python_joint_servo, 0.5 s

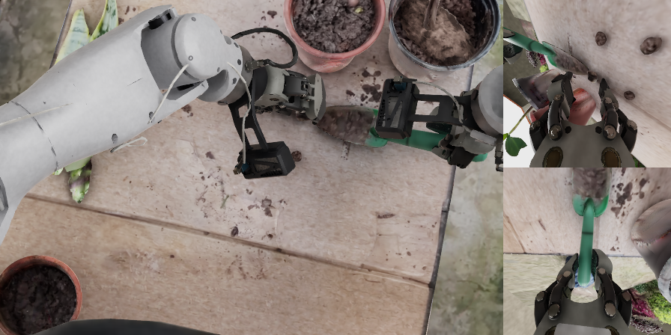R joints -7 -60 -12 -58 -32 -55 43, 486 -190 62, -7 20 -98, 100 2 -7, 23. L joints 29 -78 -14 -46 153 -13 41, 500 -2 26, 13 -63 -76, -16 75 -64, 45. Camera 202 -6 1024, 19 5 -98, 25 -97 0
right.servo_j([-0.122, -1.051, -0.203, -1.008, -0.551, -0.958, 0.758])
right.gripper.move(0.023)
left.servo_j([0.511, -1.353, -0.243, -0.796, 2.679, -0.230, 0.718])
left.gripper.move(0.045)

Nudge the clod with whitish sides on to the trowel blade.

right.servo_j([-0.090, -1.114, -0.283, -0.988, -0.497, -0.915, 0.741])
right.gripper.move(0.000)
left.servo_j([0.509, -1.343, -0.245, -0.821, 2.678, -0.246, 0.716])
